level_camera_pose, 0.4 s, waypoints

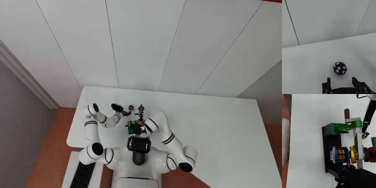R 73 1276 469, -4 91 42, -5 -42 91, 9. L -92 1341 618, 32 72 62, 92 -7 -40, 61. Camera 1423, 2 86 51, 100 -3 0
R518819367496591542495458591009 L477835404532572562592493460061

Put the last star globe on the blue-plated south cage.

R518819367496591542495458591000 L483838409529571564591500460062
